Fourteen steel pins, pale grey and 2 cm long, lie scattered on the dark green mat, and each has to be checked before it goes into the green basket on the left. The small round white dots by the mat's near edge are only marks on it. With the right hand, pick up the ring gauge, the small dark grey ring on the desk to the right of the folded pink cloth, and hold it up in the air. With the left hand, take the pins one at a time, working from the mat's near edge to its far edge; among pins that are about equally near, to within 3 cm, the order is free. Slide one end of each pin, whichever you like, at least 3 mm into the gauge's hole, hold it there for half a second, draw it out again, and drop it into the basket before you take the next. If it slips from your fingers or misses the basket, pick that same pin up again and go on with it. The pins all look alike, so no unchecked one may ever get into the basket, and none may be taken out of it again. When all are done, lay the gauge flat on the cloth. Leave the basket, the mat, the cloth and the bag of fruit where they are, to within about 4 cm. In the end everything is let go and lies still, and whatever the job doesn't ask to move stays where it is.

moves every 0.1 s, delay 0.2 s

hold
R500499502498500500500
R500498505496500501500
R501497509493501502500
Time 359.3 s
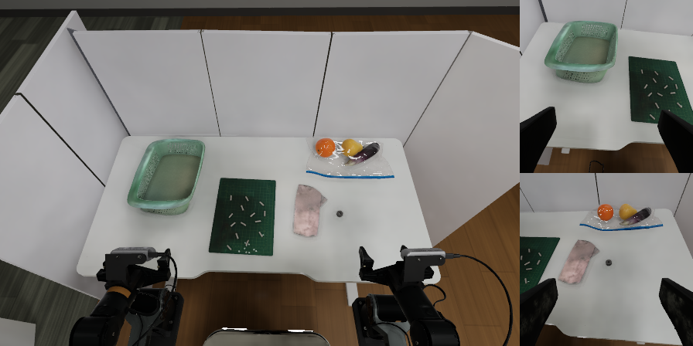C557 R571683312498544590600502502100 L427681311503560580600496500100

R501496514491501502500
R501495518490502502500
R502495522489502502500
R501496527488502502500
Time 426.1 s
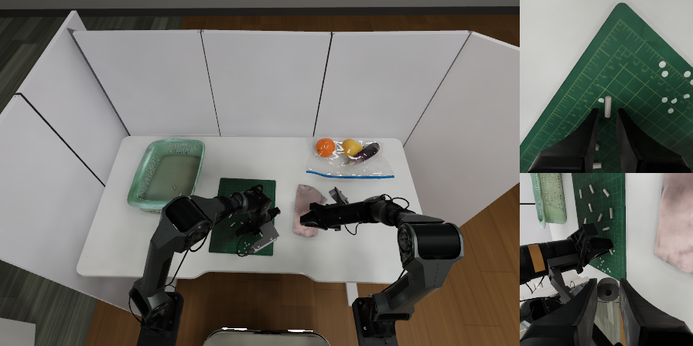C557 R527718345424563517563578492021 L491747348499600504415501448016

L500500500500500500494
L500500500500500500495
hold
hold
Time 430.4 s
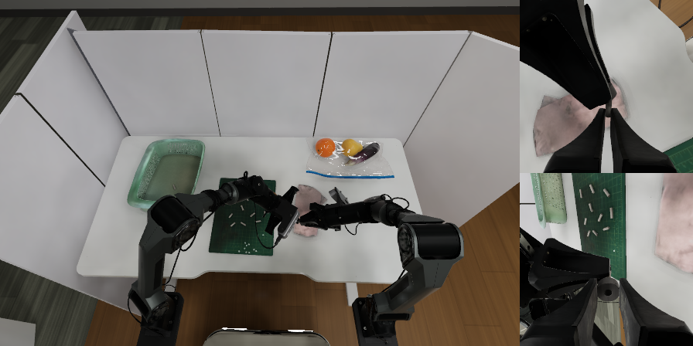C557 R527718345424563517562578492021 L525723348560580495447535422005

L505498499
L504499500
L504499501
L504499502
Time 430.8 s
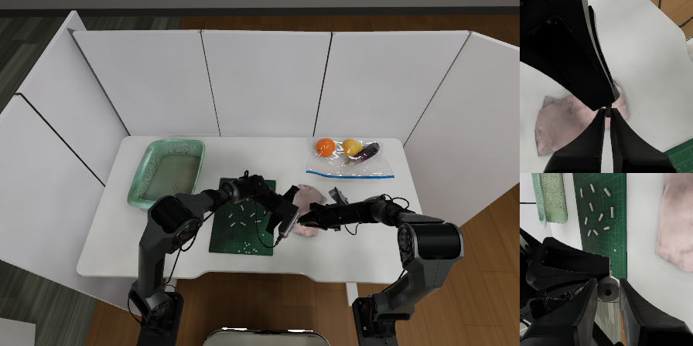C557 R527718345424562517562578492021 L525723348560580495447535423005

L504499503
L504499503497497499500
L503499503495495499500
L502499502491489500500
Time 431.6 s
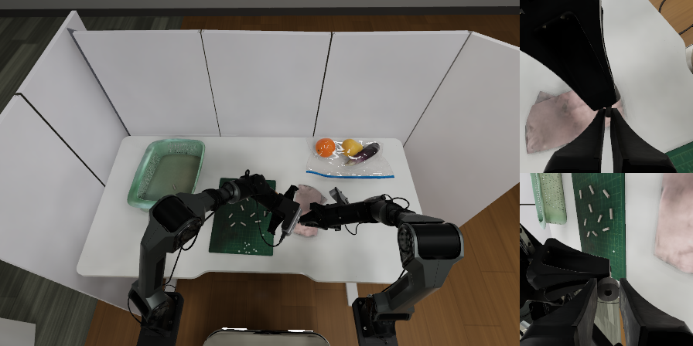C557 R527718345424563517563578492021 L525723347559581493454526415005

L501499493483478501500
L500499495488484501500
L500500497494491500500
L500500498498496500500
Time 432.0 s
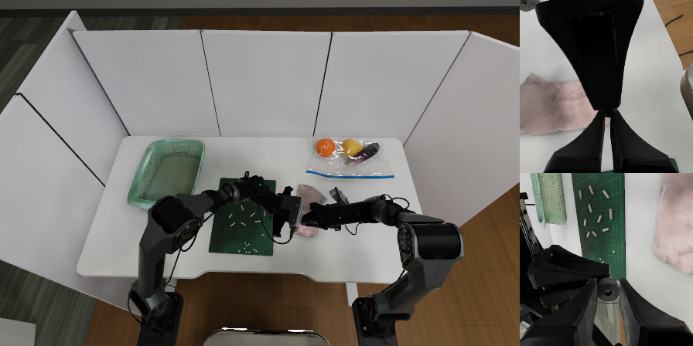C557 R527718345424563517563578492021 L526723345558581492477507403005

hold
hold
hold
hold
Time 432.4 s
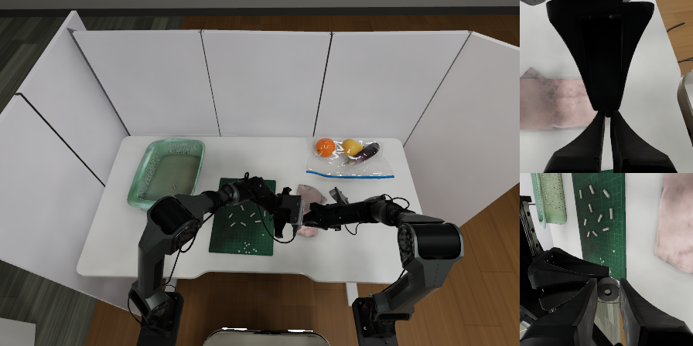C557 R527718345424563517563578492021 L526722345558581493479506402005

hold
hold
hold
L497504500
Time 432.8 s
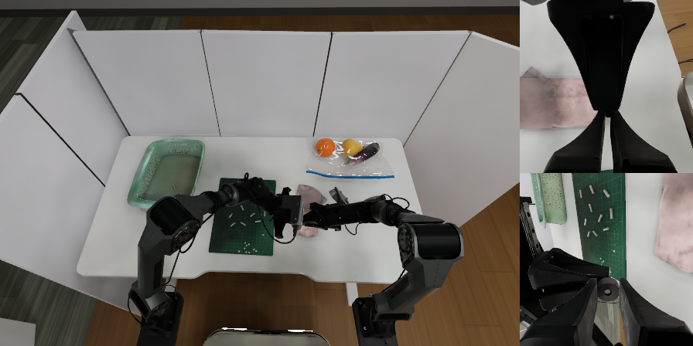C557 R527718345424563517563578492021 L526722345559581493480506402005

L493506500
L482511504500499501500
L471516507499498502500
L463512511499494505500
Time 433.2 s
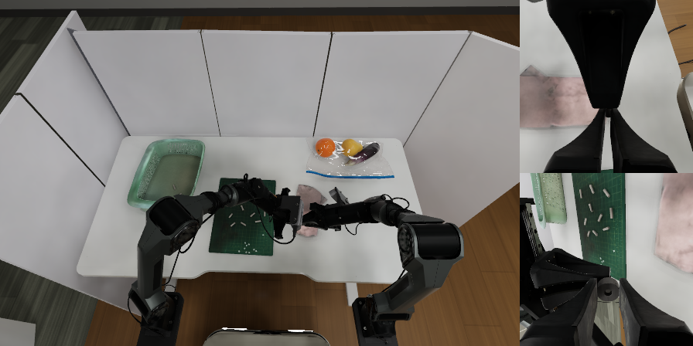C557 R527718345424563517563578492021 L525723345559581493481506402005

L459505515499491507500
L458498519499489508500
L456497519499489509500
L455498518498489509500
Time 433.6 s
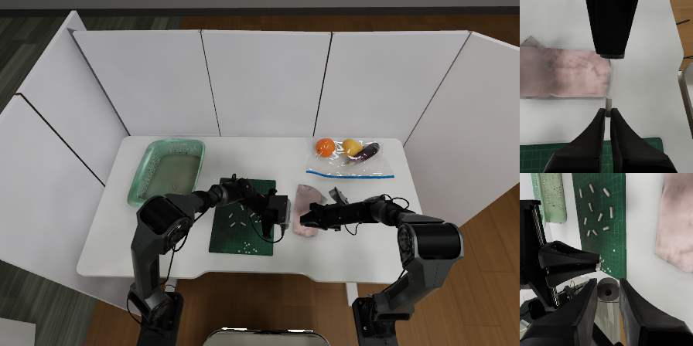C557 R527718345424563517563578492021 L512725348554584496489503401005

L454499516497489510500
L454499515497489510500
L454499515497489510500
L454499514497489510500
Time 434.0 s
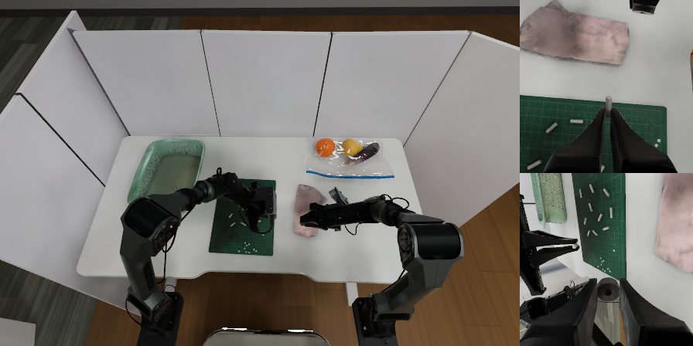C557 R527718345424563517563578492021 L501724353548588501500501400005

L454499514497489510500
L453499514497489510500
L453499514497488510500
L453498515497488510500
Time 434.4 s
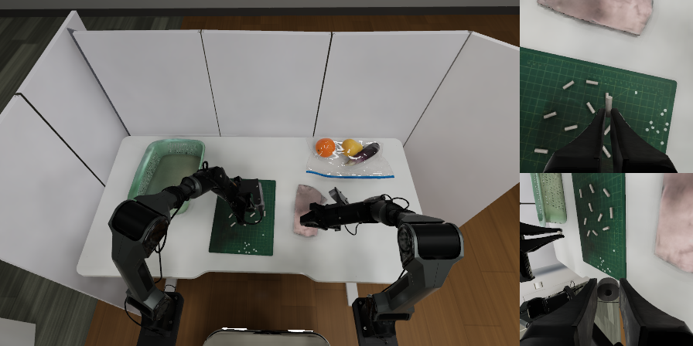C557 R527718345424563517563578492021 L485722358538593505514499401005

L453498515497488510500
L453497516498489510500
L454495518498489509500
L454495518498489509500
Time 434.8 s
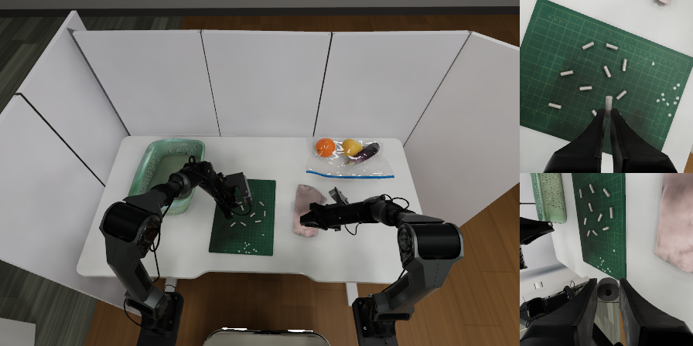C557 R527718345424563517563578492021 L471722362527596505528498404005

L454495518498489510500
L453496518499489510500
L453496517498488510500
L453498517498488510500
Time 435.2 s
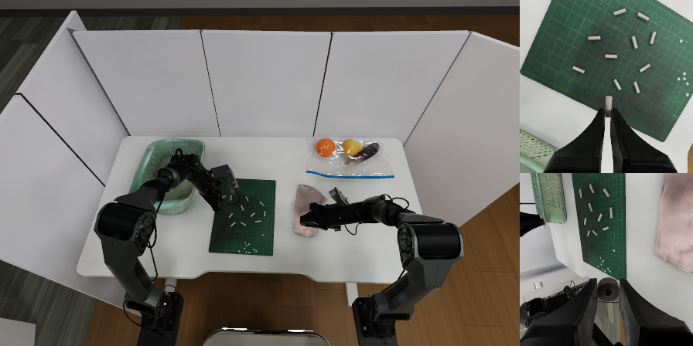C557 R527718345424563517563578492021 L458720368518598506539499408005

L453500516497488510500
L452503516497489510500
L452504515497489510500
L451504515497488510500
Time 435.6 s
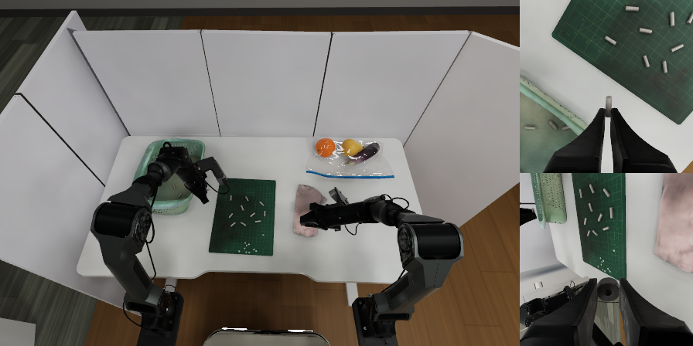C557 R527718345424563517563578492021 L446718372509599507550502413005

L451503515496488510500
L451503515497491508500
L451504515497495506500
L458504513498498504500
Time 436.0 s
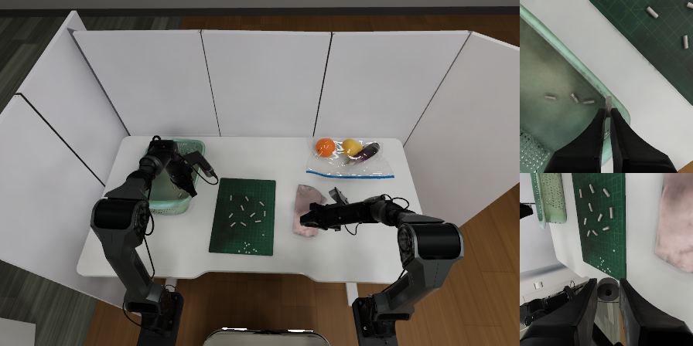C557 R527718345424563517563578492021 L430718377498600505561505421005

L465504511
L477503506
L486503503
L501497496500501501516
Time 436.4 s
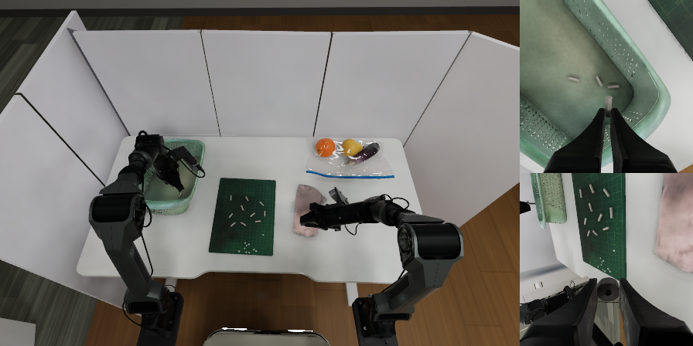C557 R527718345424563517563578492021 L421718381496600504564506423005

L511490492501501501516
L525480484502501501510
L535473479
L524481484
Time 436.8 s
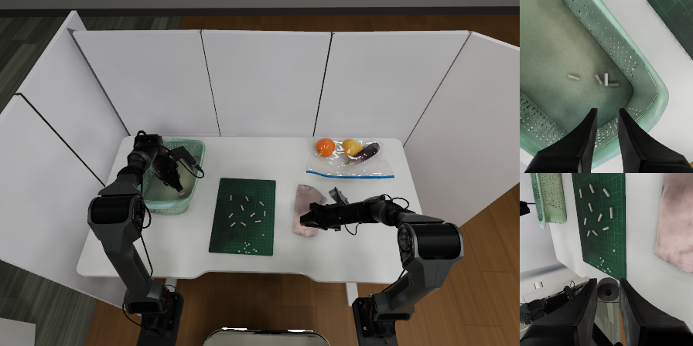C557 R527718345424563517563578492021 L422716380496600505563506423019

L510491491
L498500497
L495502498
L495502499
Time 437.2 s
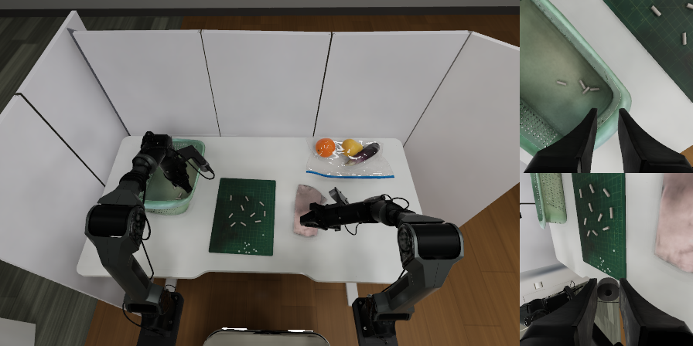C557 R527718345424563517563578492021 L431710375497600507563507423020

L495502499
L496502499
L498502500
hold
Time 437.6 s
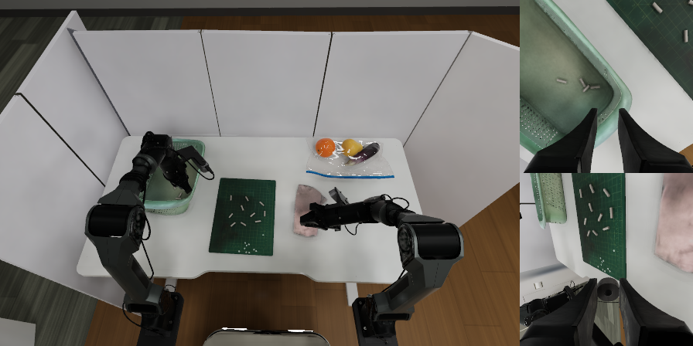C557 R527718345424563517563578492021 L430710375496600507562508422020

hold
hold
L506506499
L523520497
L546538491498500499500
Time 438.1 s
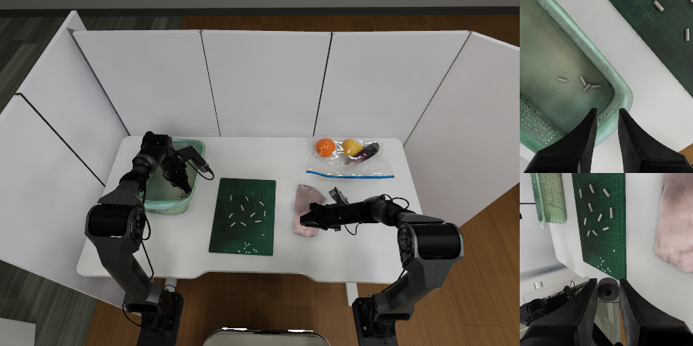C557 R527718345424563517563578492021 L430710375495600507563508422020

L566555484497500499500
L577563473496500499500
L576565462497499499500
L567560456497499500500
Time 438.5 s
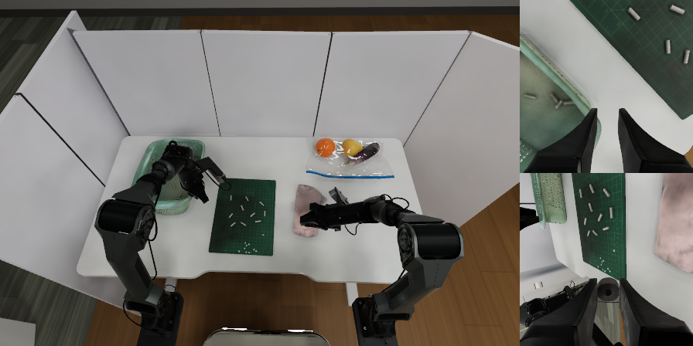C557 R527718345424563517563578492021 L445723369495600501562504422020

L552548459
L535532471
L518516487
L508506497
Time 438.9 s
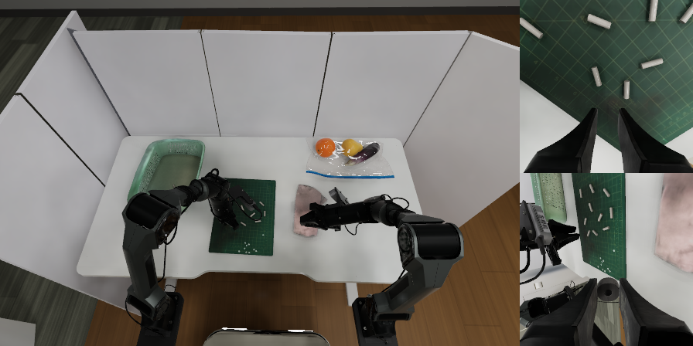C557 R527718345424563517563578492021 L465741354494600496562501422020

L503502502
L503501501
L503501501
L503501501
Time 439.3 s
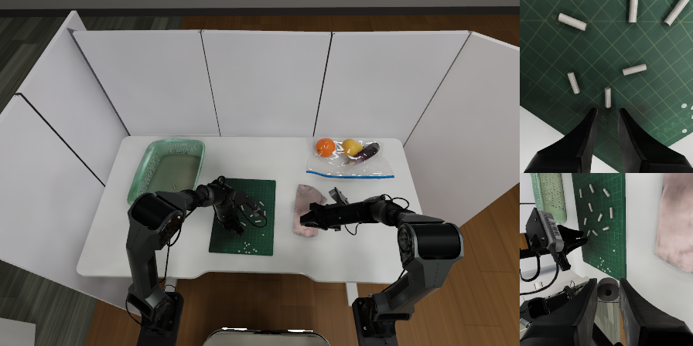C557 R527718345424563517563578492021 L467744351494600497563501423020

L502501501
hold
hold
hold
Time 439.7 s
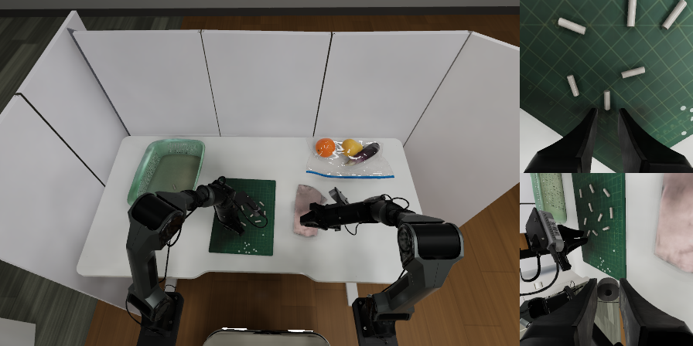C557 R527718345424563517563578492021 L468744352495600498563502423020

hold
L500503500499498500500
L500506501499496500500
L501508502500494500500
L501506503500494500500
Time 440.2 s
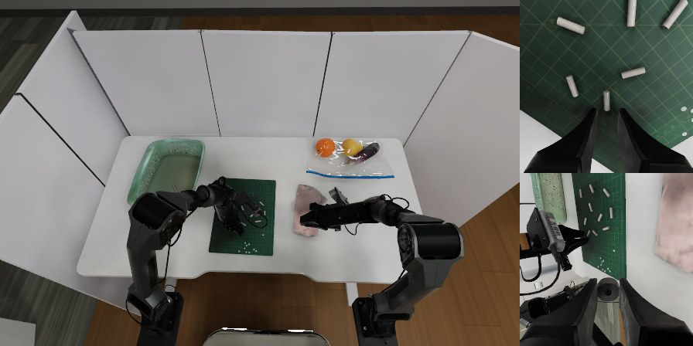C557 R527718345424563517563578492021 L468745352494600497564502423020

L501503503501496500500
L501501502
L501500502
L501500502
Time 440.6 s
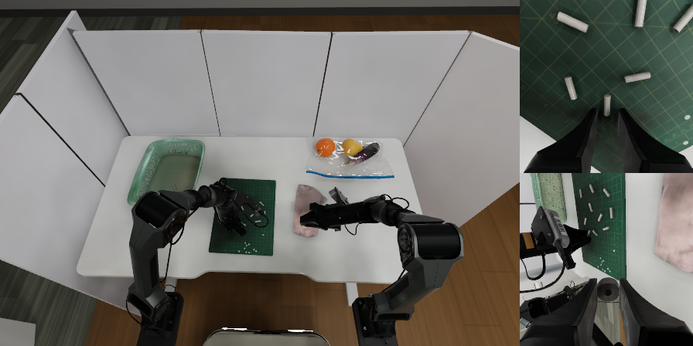C557 R527718345424563517563578492021 L468747352494600497567502426020

L501501502
L501500502
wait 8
L500500501500500499494
L500500501500500499494
L500500501500500500490
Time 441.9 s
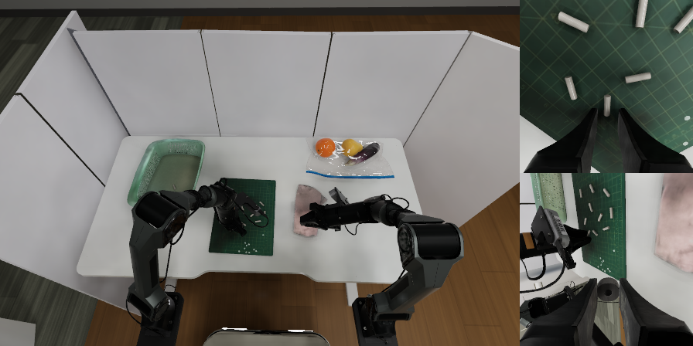C557 R527718345424563517563578492021 L468747352494600497568502426019

L501500500500500500491
L501500499499500500494
L500500497499500500495
L500500497
